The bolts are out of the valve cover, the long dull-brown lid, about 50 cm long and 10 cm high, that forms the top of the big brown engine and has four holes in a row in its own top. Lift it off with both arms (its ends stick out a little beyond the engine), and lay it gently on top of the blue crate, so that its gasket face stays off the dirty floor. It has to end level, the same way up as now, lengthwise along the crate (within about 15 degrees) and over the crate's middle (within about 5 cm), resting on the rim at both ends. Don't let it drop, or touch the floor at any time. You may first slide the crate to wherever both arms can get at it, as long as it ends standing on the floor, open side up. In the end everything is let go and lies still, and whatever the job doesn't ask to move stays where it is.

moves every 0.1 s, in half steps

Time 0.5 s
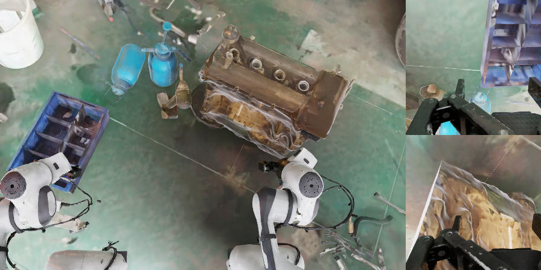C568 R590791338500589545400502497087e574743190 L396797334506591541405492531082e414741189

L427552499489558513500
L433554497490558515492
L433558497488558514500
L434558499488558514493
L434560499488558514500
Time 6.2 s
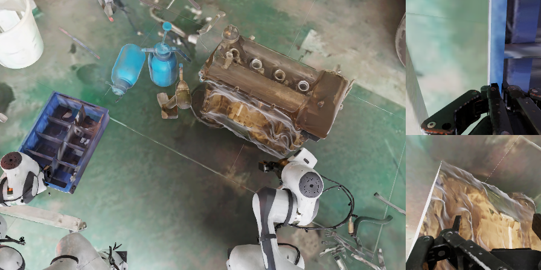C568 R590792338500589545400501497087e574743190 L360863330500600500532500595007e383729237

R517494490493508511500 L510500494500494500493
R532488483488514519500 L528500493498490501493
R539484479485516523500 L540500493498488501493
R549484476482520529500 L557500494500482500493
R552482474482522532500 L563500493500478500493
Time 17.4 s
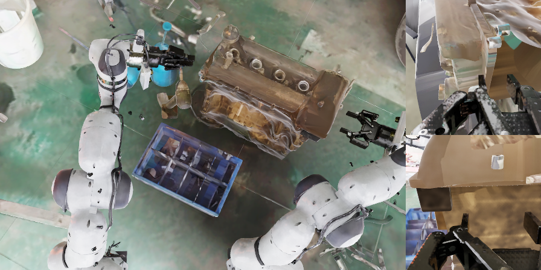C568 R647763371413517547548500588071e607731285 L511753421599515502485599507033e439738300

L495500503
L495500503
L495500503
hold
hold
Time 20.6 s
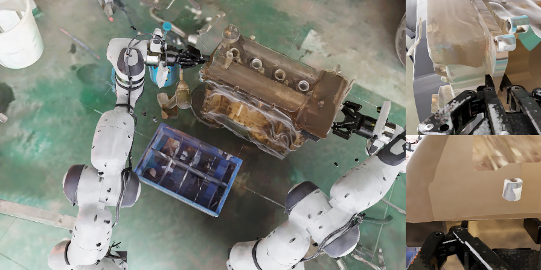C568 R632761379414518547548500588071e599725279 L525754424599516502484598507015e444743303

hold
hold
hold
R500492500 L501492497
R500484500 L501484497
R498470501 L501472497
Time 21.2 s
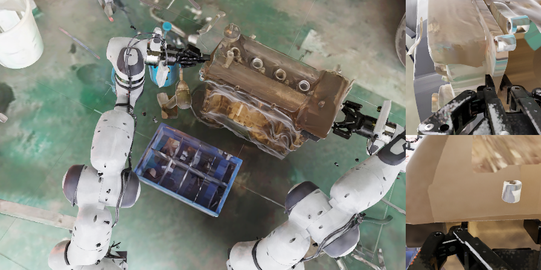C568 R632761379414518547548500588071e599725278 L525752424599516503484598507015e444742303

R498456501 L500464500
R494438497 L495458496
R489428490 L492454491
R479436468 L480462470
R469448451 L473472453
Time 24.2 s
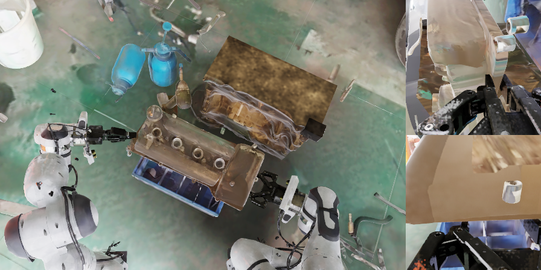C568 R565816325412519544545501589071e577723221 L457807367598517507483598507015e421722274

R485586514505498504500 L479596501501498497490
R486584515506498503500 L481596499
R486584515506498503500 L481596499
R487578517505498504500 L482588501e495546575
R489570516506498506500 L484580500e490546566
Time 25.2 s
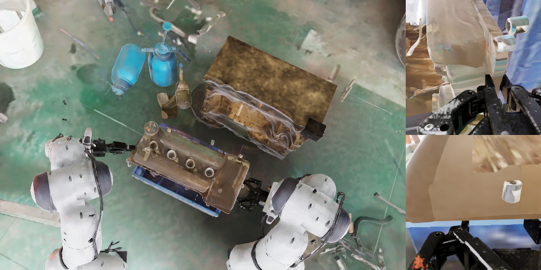C568 R560855328411519541542501591071e592726285 L452847368598517508482598506015e424740303

R498488508506500503500 L494496494
R500478507505502504500 L497488495
R499480505505502504500 L496490493
R499482505505502504500 L495490491
R499482505505502504500 L496492493
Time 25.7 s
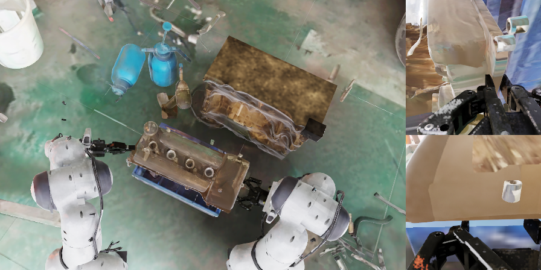C568 R560854328411519542542500591071e592726286 L451847368598516508484598507015e424740304

R499488503 L497494495
R501494502
R501496502
hold
hold
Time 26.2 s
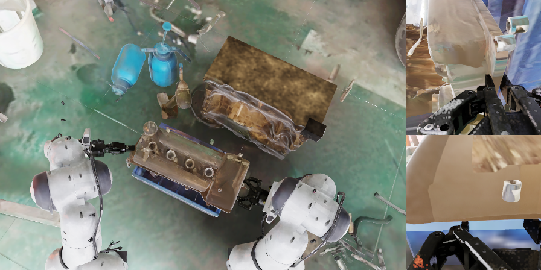C568 R560853329411517542543500590071e592726285 L451846368599515507484599507015e423740304

hold
R500506500 L500506500
R500512500 L500514500
R500516500 L500516500
R501516502 L499518503
R501512502 L500514504
R501512502 L500514504
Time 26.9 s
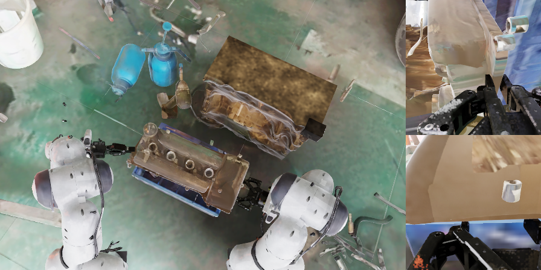C568 R560856329411517542543500590071e593728289 L451849367599515507484598507015e424742305

R498514501 L499516503
R498516501 L498516504
R498514501 L498516504
R500514500 L500514504
R500512500 L500512504
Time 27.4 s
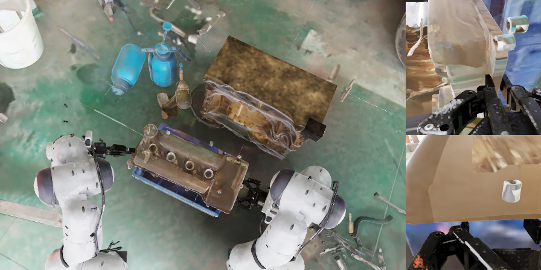C568 R560859329411517542543500590071e593731294 L451852367599516507484598507015e424744307

R500510500 L499510503
R497508499 L498510504
R497508499 L498508504
R499510498 L499510505
R499512498 L500510504
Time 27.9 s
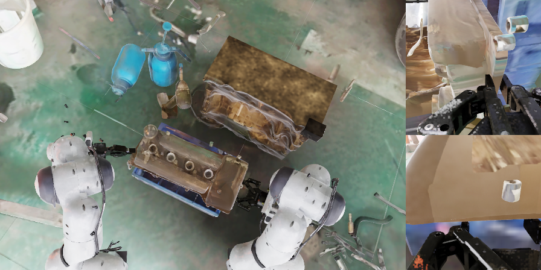C568 R560860329411516543543500590071e593733296 L451854367599515507484599507015e424745308

R500500500 L500500500
R500500500500500500500 L500500500
R499502498
R498506497
R498508497
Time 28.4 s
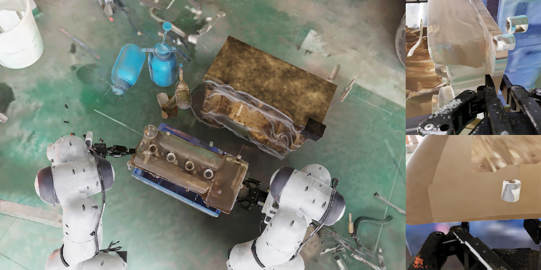C568 R560860329411515543543500590071e594733296 L451854367599515507484598507015e424745308

R497508499
R496510498
R496510498
R496516498 L499500503500500500528
R496520498 L499498503500500500528
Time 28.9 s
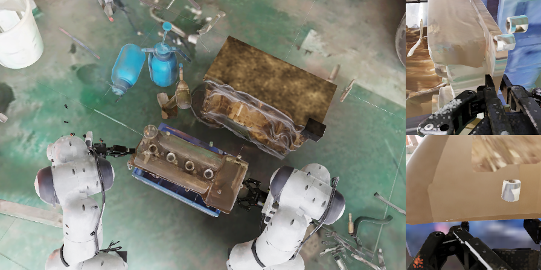C568 R560860329411514543544499590071e594734297 L451854367599515507484599507020e423745308

R500522496 L498496501500500500527
R504526491 L496498500498500501517
R516522484 L484504500498500501508
R526520478 L477510500
R541514471 L464504505
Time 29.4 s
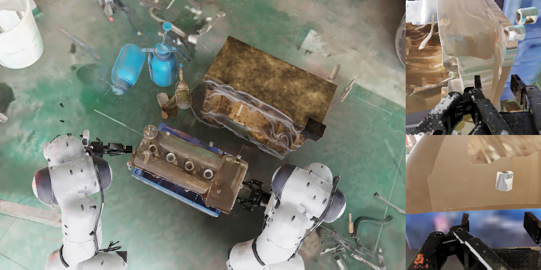C568 R564861328411514544544499590071e597735298 L447851369599514508486599507043e422744308

R547512465 L456500507
R547500461 L457484509
R540492462 L463478503
R531490466 L473478502
R523472463 L478464502
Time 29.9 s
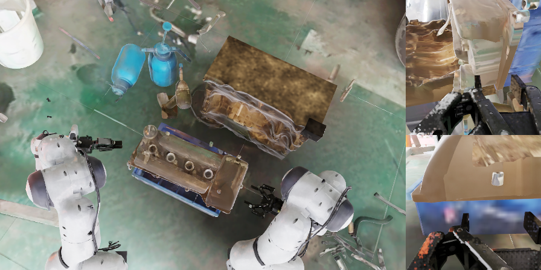C568 R575857322411514544544499590071e601734294 L438844371599514508486599507043e418744307

R519452457 L478450502
R510466469 L486468499
R503498485495500496500 L495500496
R491528493495496496500 L506526494
R492526495495496496500 L505520497
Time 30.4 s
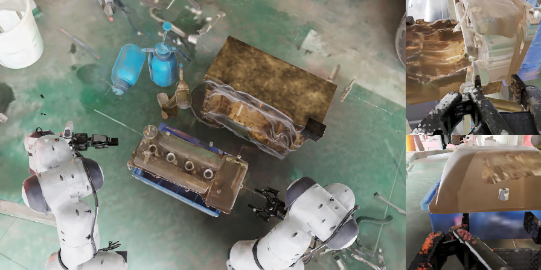C568 R577850317411514543544499590071e600727283 L435836372599514507486599507043e417740303

R501516497 L502512499
R500514496 L502512499
R498512497 L503512498
R496508498 L502508499
R500506500
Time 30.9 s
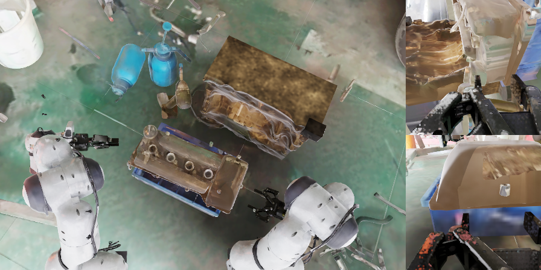C568 R577851316411516543543500590071e600727283 L435838372599515507485599507043e418740304

hold
hold
hold
hold
hold
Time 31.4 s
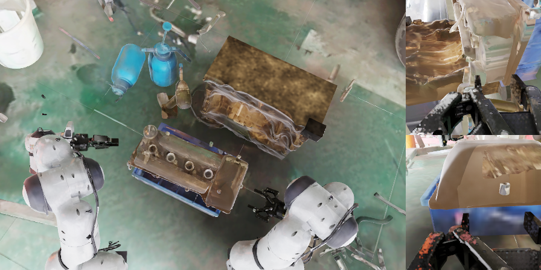C568 R577851317411516543543500590071e600727284 L435838372599515507485599507043e418741304

hold
hold
hold
hold
hold
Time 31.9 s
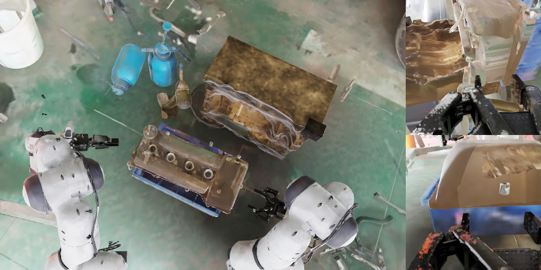C568 R577851317411516543543500590071e600727284 L435838372599515507485599507043e418741304

hold
hold
hold
hold
hold
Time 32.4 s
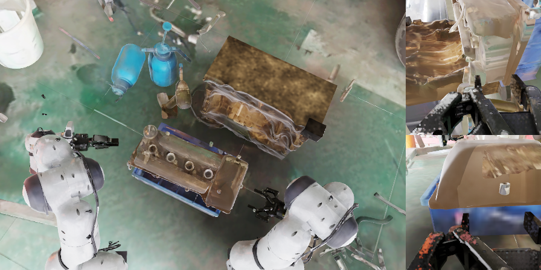C568 R577851317411516543543500590071e600727284 L435838372599515507485599507043e418741304

done
